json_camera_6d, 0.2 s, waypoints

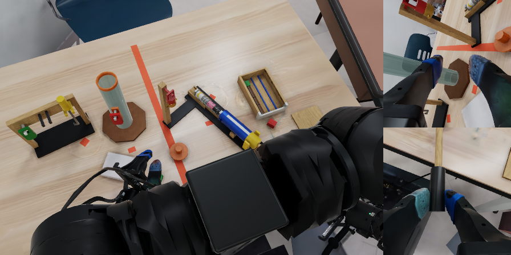R 273 148 734, -53 -24 82, 72 -63 29, 17. L -85 65 716, 31 -75 58, 41 66 63, 29. Camera 798, 0 -42 -91
{"right": {"position": [0.273, 0.148, 0.734], "rotation": [-0.447, -0.739, -0.504, 0.721, -0.631, 0.286], "gripper": 0.017}, "left": {"position": [-0.085, 0.065, 0.716], "rotation": [0.861, -0.042, -0.508, 0.406, 0.659, 0.633], "gripper": 0.029}}

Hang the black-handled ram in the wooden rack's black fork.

{"right": {"position": [0.241, 0.150, 0.718], "rotation": [-0.460, -0.740, -0.491, 0.710, -0.639, 0.297], "gripper": 0.000}, "left": {"position": [-0.085, 0.065, 0.716], "rotation": [0.860, -0.042, -0.508, 0.406, 0.660, 0.633], "gripper": 0.030}}
